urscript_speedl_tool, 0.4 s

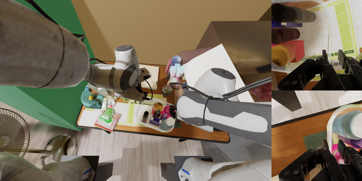R 215 605 174, -16 98 -14, -92 -10 38, 25. L 8 606 286, 16 97 -18, -91 21 35, 28. Camera 708, -1 86 51, 100 1 0

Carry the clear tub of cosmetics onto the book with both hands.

speedl(in_tool([0.001, 0.000, 0.043, 0.00, 0.00, 0.00]), a=5) # right
rq_move(199) # right
speedl(in_tool([-0.001, 0.001, 0.038, 0.00, 0.00, 0.00]), a=5) # left
rq_move(175) # left
